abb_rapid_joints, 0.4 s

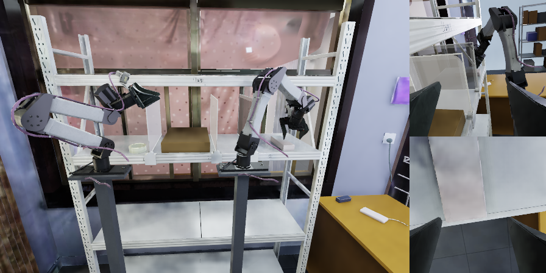R joints -61 108 77 -34 -27 -48, 249 -655 85, 58 -12 -81, -14 -99 5, 87. L joints -36 35 13 58 42 -19, 112 77 334, 9 -89 44, -98 -15 -12, 86. Camera -778 -92 405, 96 -5 -29, -6 -100 0
T_ROB_R: MoveAbsJ [-61.3,107.5,77.1,-33.8,-26.6,-48.0], vmax, fine, tool0;
T_ROB_R: g_MoveTo 86.6;
T_ROB_L: MoveAbsJ [-36.0,34.7,13.0,58.0,42.4,-18.7], vmax, fine, tool0;
T_ROB_L: g_MoveTo 86.2;

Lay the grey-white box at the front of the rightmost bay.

T_ROB_R: MoveAbsJ [-61.8,106.4,76.3,-33.5,-26.1,-48.0], vmax, fine, tool0;
T_ROB_R: g_MoveTo 86.8;
T_ROB_L: g_MoveTo 86.9;
